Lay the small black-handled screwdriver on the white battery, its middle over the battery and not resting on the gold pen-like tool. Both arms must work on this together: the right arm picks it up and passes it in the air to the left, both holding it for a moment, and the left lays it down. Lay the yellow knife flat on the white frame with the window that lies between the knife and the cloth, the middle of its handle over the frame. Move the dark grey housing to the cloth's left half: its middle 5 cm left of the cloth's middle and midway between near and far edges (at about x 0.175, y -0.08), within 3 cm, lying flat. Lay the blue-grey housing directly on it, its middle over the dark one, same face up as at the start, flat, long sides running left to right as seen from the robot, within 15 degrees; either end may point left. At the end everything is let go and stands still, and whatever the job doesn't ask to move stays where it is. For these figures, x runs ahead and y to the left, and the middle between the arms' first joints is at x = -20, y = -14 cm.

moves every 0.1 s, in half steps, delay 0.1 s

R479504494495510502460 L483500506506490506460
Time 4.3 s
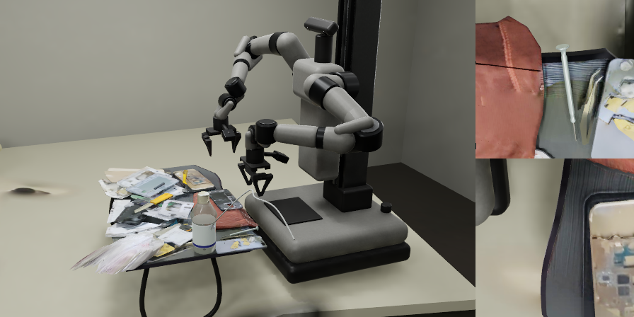C520 R484677748503600500406503467089e513591817 L512676662500600502536501407089e589620626

R459512485488518504460 L466502517513480511460
R423522476480534508460 L440506529520464520460
R407532468472544507470 L420508543528454529473e504540512
R397536462469550508486e473562482 L409508552533450533489e505556521
R399540461469550508500e472570477 L408506549533448533500
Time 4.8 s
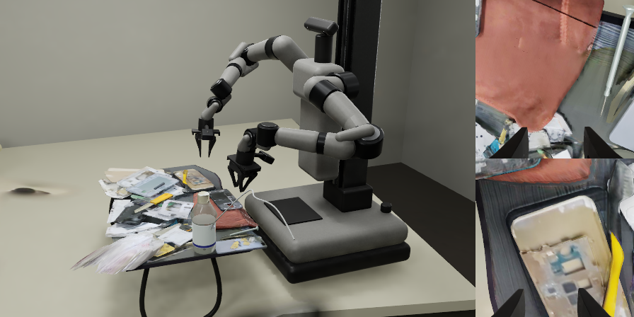C520 R462680743491598482400490499024e509600816 L494677666476596514562526426028e590629630

R397536454467548509500 L405506555535446534500
R393530450466548511500 L407504558536448535500
R416536463473542505500 L405500557536448535500
R433534463475534504500 L404498552535448534500
R454522468480522503500 L417498546531454531500
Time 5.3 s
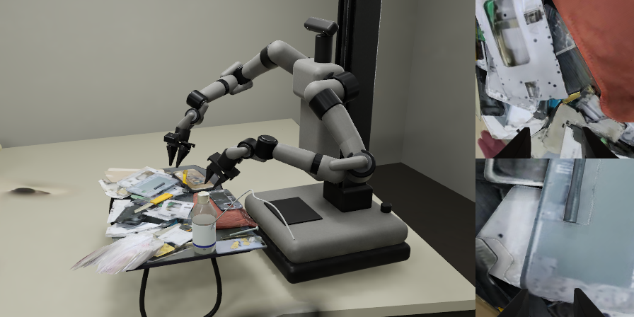C520 R436687735471590466410486541024e505616810 L470678676440578517573562474028e588651645

R470516476487516502500 L430500534527460525500
R488510485494508500500 L452498527519474518500
R498506489 L467498522513484511500
R503502492 L483498511506492506500
R502502494 L496500511
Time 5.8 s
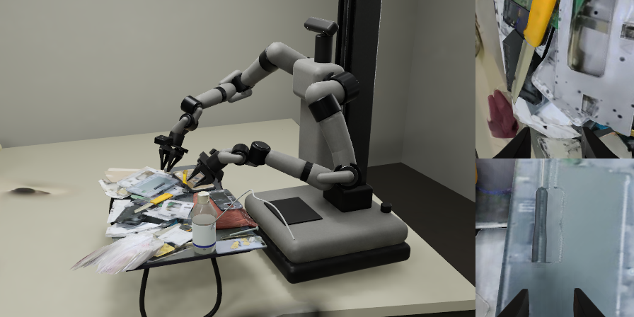C520 R432688733468587463413488547024e504622807 L459678681426566513567574499028e584663659

R502504494 L500500506
R502502494 L500498506
R502502494 L499498508
L499498508
L500498506
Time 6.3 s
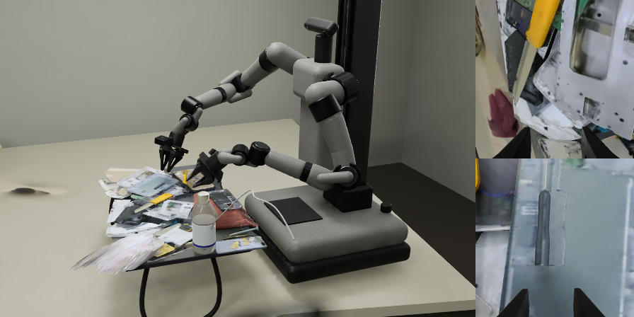C520 R432688732468587463413488547024e504623806 L459678681426566513567575499028e584663660

hold
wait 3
R495516490501502498500
R492532480501504496500
R489538471499506496500
R491542467502506494500
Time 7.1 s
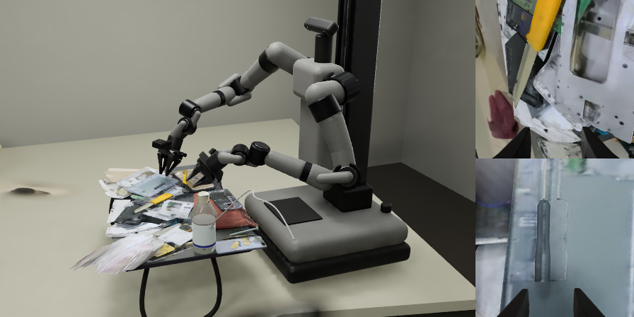C520 R430692730468587463414490550024e503626803 L459678681426566513567575499028e584663660

R496536477
R499524485
R498516495
R498518499
R501510496
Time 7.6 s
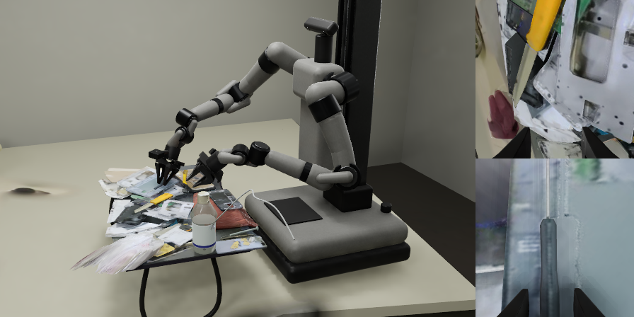C520 R428699726469588465415491553024e501630797 L459678681426566513567575499028e584663660

R505506498
R503502497
R503502497
R503502497
R503502497
R503502497
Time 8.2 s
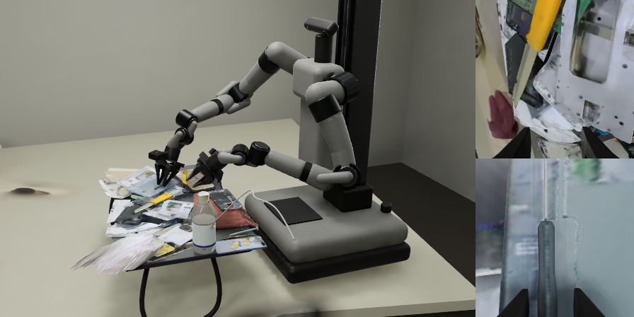C520 R429700726469588465415491552024e501631796 L459678681426566513567575499028e584663660

R503502497
R503502499
hold
hold
hold
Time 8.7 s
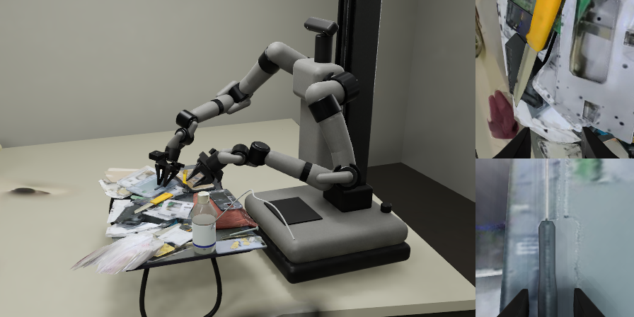C520 R429700726469588465415491552024e501631796 L459678681426566513567575499028e584663660

R503500499
R505502498
R504502499500500500477
R504502501500502500477
R502502501500502500490
R499502504500502500492
R499500504500502500492
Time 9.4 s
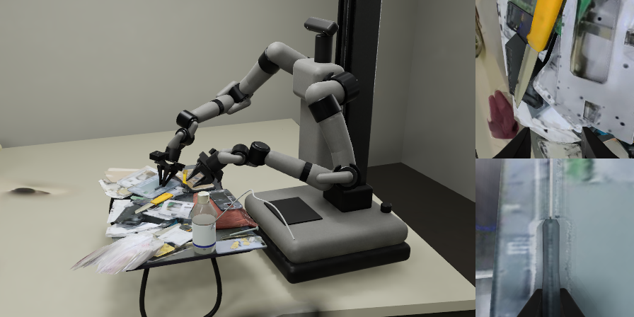C520 R429700725470588464415491551009e502631796 L459678681426566513567575499028e584663660

R499500504500502500492
R499478504
R499454502
R514434473496488488492
R524424451491478478492
